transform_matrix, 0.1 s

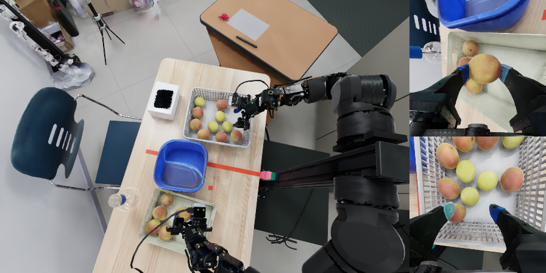R 249 -208 93, 50 11 -86, 2 -99 -12, 64. L 377 217 103, 48 -39 -79, -87 -9 -48, 50. Camera 314 132 850, 6 -29 -95, -98 -20 0
right matrix: 0.867 0.016 0.497 0.249 -0.047 -0.992 0.114 -0.208 0.495 -0.123 -0.860 0.093; gripper: 0.064
left matrix: -0.117 -0.870 0.480 0.377 -0.916 -0.093 -0.391 0.217 0.385 -0.485 -0.785 0.103; gripper: 0.050

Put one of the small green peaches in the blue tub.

right matrix: 0.865 0.022 0.501 0.261 -0.050 -0.990 0.129 -0.201 0.499 -0.137 -0.856 0.058; gripper: 0.062
left matrix: -0.119 -0.872 0.475 0.394 -0.913 -0.092 -0.398 0.201 0.390 -0.481 -0.785 0.071; gripper: 0.018
